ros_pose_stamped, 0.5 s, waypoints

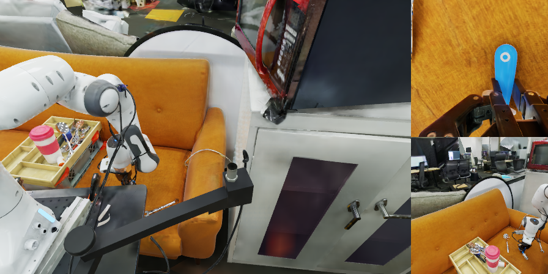R 398 -120 69, 7 11 -99, -66 -74 -13, 20. Camera -339 -469 1073, 73 -4 -68, -6 -100 0
pose: {position: {x: 0.3978, y: -0.1199, z: 0.0693}, orientation: {x: -0.933, y: 0.354, z: -0.014, w: 0.065}}
gripper: {position: 0.0196}

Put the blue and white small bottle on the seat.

pose: {position: {x: 0.3958, y: -0.1176, z: 0.0709}, orientation: {x: -0.932, y: 0.357, z: -0.010, w: 0.064}}
gripper: {position: 0.0038}
